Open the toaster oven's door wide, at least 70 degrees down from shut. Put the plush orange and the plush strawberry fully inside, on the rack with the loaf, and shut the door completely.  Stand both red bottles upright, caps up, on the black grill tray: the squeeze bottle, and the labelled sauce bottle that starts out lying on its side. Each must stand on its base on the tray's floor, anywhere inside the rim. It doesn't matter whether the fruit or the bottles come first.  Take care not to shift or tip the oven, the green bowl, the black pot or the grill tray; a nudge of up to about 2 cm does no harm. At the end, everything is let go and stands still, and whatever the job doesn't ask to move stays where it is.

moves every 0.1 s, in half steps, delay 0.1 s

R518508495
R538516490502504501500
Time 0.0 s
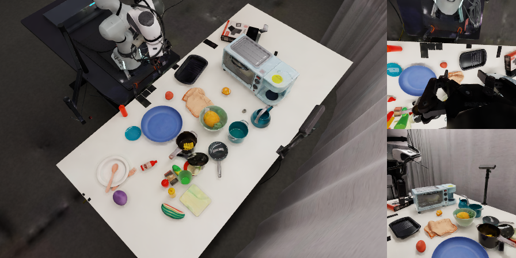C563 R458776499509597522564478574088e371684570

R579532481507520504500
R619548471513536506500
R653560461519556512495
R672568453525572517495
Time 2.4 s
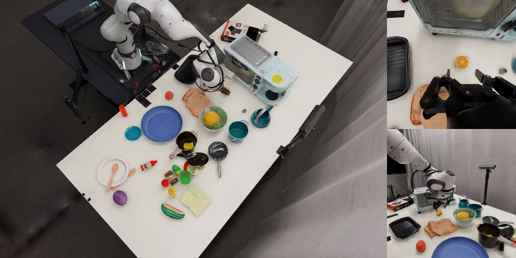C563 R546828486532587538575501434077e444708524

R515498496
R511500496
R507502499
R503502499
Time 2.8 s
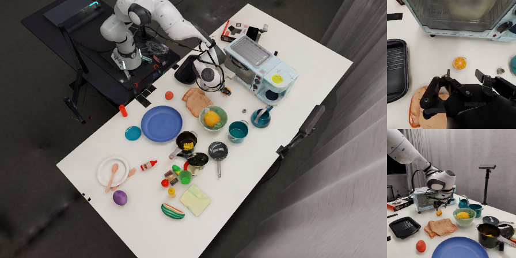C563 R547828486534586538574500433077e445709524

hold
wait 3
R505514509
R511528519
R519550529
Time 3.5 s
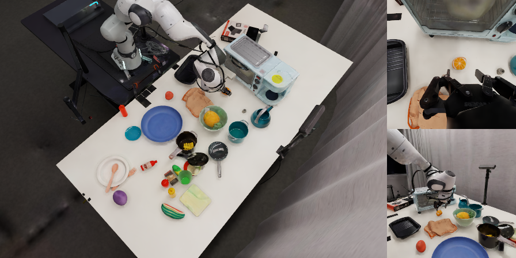C563 R548828486534586538574500432077e445710523

R525568535
R526572533
R525566526
R521552517
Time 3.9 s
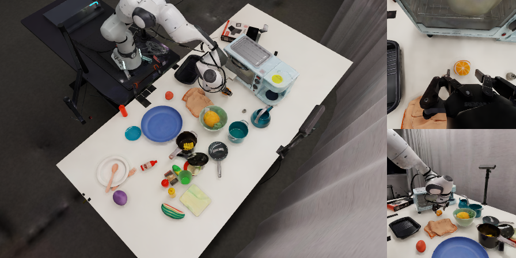C563 R551837491534586538573501432077e449713523

R517538511
R512520504
R509508500
R505500498
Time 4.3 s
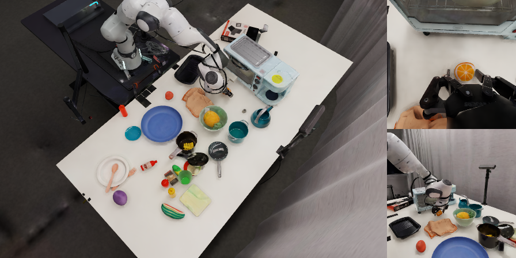C563 R553843493534586538573501432077e451717523

R504498497
hold
hold
hold
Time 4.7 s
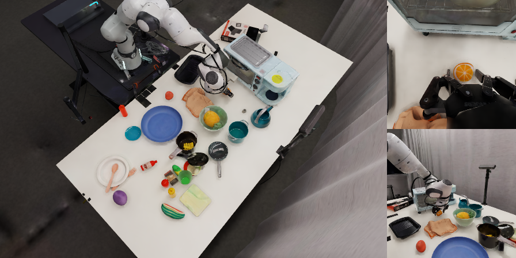C563 R554843493534586537573501432077e452717523

hold
R500502500498496499460
R500502500499498502460
R500500500499498502460
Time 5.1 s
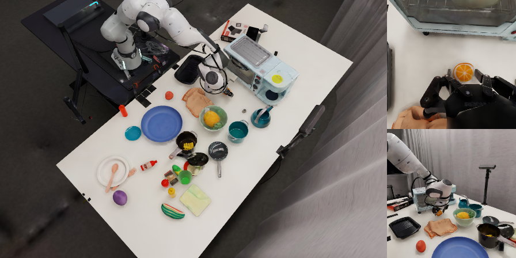C563 R554843493534586538574500432074e452717523

R498500499499500502460
R498500499499500502460
R496502500499500502460
R490480493499500502460
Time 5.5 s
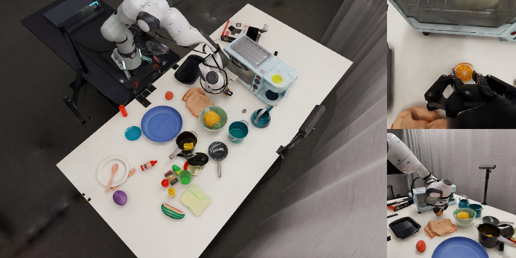C563 R554843493534586537574500433048e452718523

R484456488499500502460
R448418488
R414382493
R360372509
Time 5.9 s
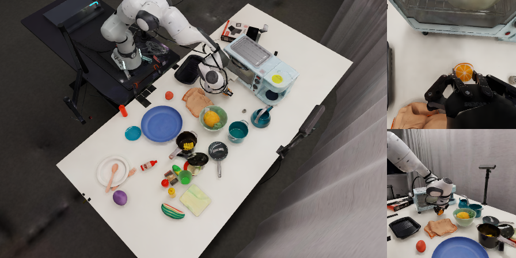C563 R553839490535587536574499432048e450715524

R318374526
R282402540
R263426551
R255458558
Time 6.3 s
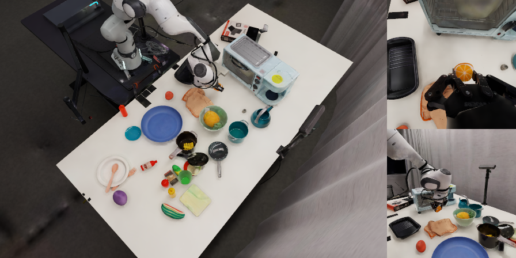C563 R535824489534587535573499432048e437700528

R255480562
R264506562
R272526560
R296552553
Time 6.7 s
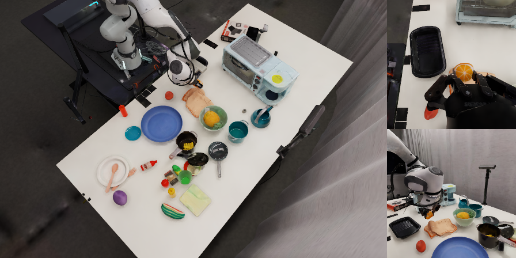C563 R507822493532587537574501433048e422689534

R318572549
R367580539
R409580531
R447568521
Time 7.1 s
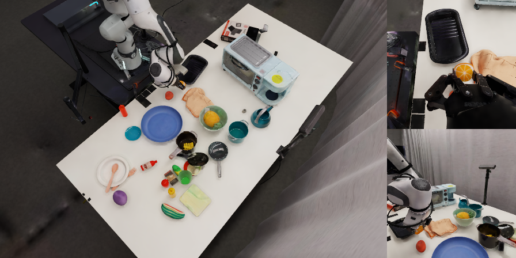C563 R481832498533586538574501432048e414686536

R471562513
R482544509
R488528507
R496514505
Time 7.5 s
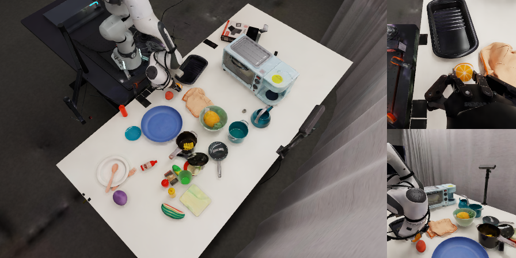C563 R475841500534586538574501432048e418688533

R498506504
R498504504
R496504503
R494502504
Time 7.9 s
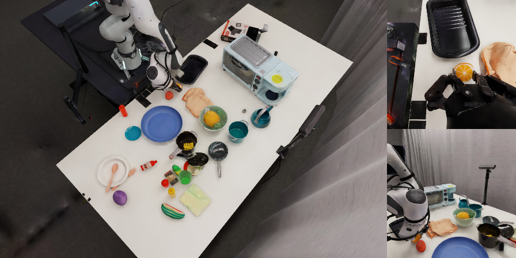C563 R475842500533587537574500433048e419688532

R492502503
R492502503
R494500504
R496500505
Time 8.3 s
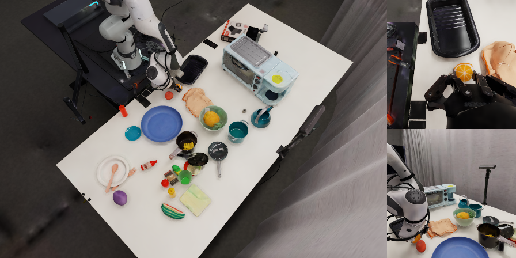C563 R475842500534587537574500433048e419689532

hold
hold
hold
hold
R500496500500500500529
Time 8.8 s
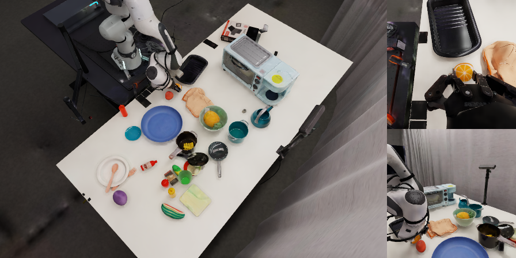C563 R474843500533587537574500433048e419689532

R500496500500500500529
R500496500500500500529
R500496500500500500522
R493478492500500500513
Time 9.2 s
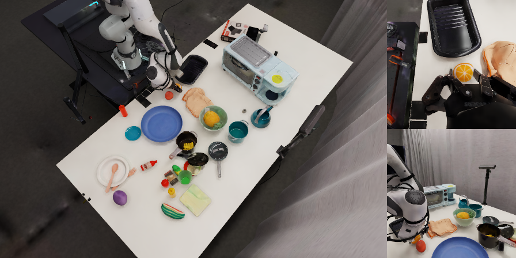C563 R474843500533587537574500433069e418688532

R486458484
R480436477
R475420474
R511412487501494498494
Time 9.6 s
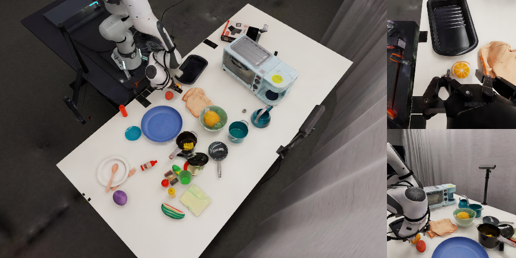C563 R474840498533587536574499433078e416687533

R547410501500486496494
R597412516489466490484
R635414524479446488488
R664418529471432486482
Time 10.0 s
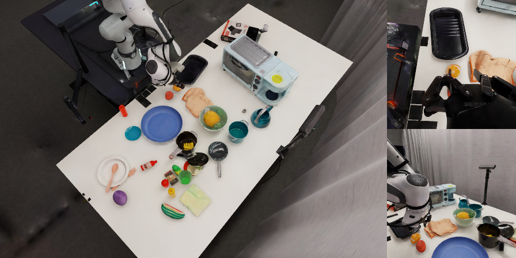C563 R481826496535587534580492440064e410684539

R675422530466424483491
R675426526465420481483
R672432518463418480492
R673436511461418479485
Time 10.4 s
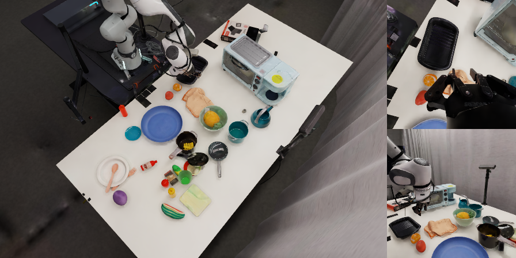C563 R506812502532590531594475476046e412684543

R676442509461418481492
R679442508461418481485
R682440507461418481491
R679438508462422481491
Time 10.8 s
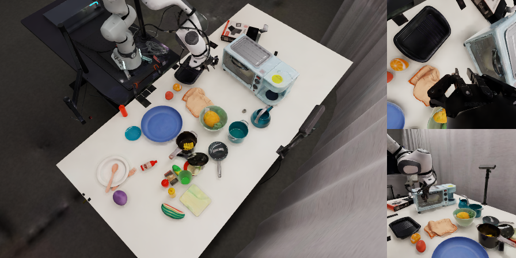C563 R527801506532591526592463515032e417685543

R674436508463424484500
R653446506473440491500
R632454503480456495500
R597488497488474501500
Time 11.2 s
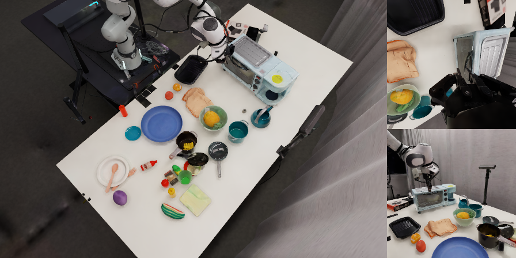C563 R551788509535592520575460553023e425689542

R571516492494484504500
R545542491497490505500
R529556492497494505500
R520546492497494505500
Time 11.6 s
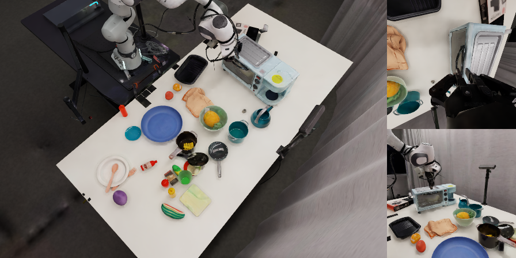C563 R562787510535592520568461562023e432693539

R517530493497496505500
R517516493
R517508493
R515508492
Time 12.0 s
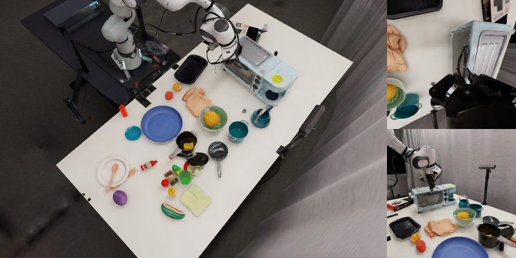C563 R563791510534592521568461562023e435694538

R512510493
R510512494
R506510496
R502506496
